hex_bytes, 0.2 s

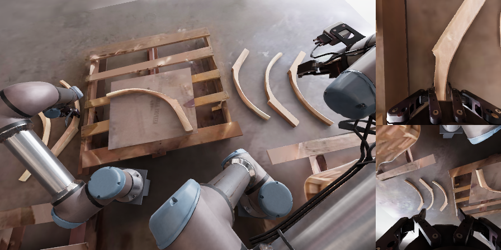R 379 446 356, 7 88 46, -99 2 11, 87. L -872 1056 532, 2 100 0, -100 2 -8, 36. Camera 1079, -5 92 39, 100 5 0

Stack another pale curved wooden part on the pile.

8008008008008008000128077F0684800800800FFE
